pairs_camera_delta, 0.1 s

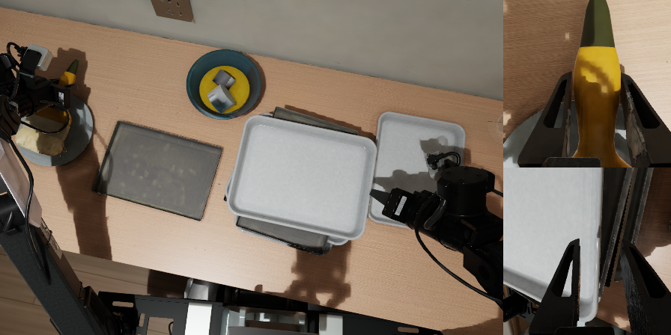R 237 52 697, -43 -26 86, 82 29 50, 27. L -426 -191 876, 20 -44 88, 95 30 -7, 34. Camera 865, 0 -21 -98

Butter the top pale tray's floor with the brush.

R: position x=+0 y=+0 z=+0 rotation rx=+0.1 ry=+0.0 rz=+0.0 grip=-1 | L: position x=-2 y=+2 z=+6 rotation rx=-0.3 ry=-0.2 rz=+0.0 grip=-34
